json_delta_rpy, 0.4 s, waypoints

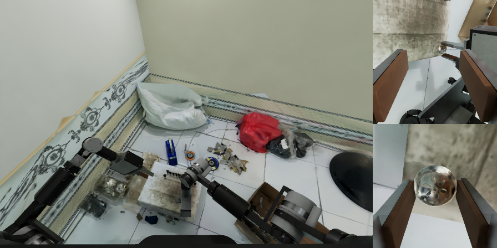R 419 5 139, 0 0 -100, 100 -4 0, 31. L 514 185 285, -10 -70 -71, -11 -70 71, 38. Base. Camera 134 -1 1072, 67 1 -75, 0 -100 -1

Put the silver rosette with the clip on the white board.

{"right": {"position": {"x": -3.7, "y": 2.7, "z": -11.1}, "rotation": {"roll": 0.2, "pitch": 0.2, "yaw": 0.5}, "grip": 0.38}, "left": {"position": {"x": -0.2, "y": 0.0, "z": 0.0}, "rotation": {"roll": 0.0, "pitch": 0.0, "yaw": -0.1}, "grip": 0.52}}
